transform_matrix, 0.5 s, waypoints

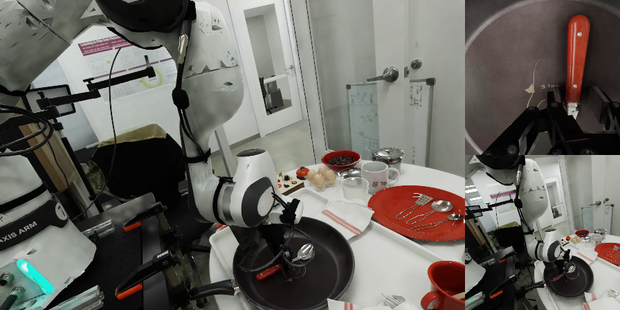R 447 -24 24, -1 -1 -100, 8 100 -1, 35. Camera 259 -473 548, 28 90 -34, 89 -38 -27
matrix: -0.996 0.083 -0.012 0.447 0.083 0.996 -0.011 -0.024 0.011 -0.012 -1.000 0.024; gripper: 0.035

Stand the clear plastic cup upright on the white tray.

matrix: -0.970 0.218 0.110 0.514 0.217 0.976 -0.022 -0.008 -0.112 0.002 -0.994 0.122
